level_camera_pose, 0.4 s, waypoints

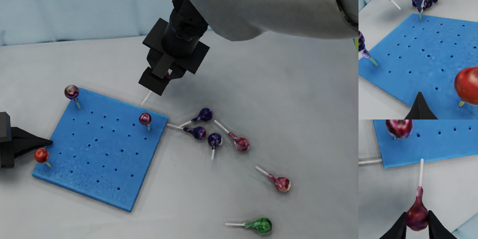R -30 687 447, -30 95 -2, -86 -26 44, 24. L -250 743 327, 88 43 22, 17 14 -97, 0. Camera 770, 0 89 45, 100 0 0
R493672362470595498414474544024 L438686332588543522517514403000

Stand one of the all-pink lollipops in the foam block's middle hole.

R481668360473596510404473501012 L437686332587544521518512402000
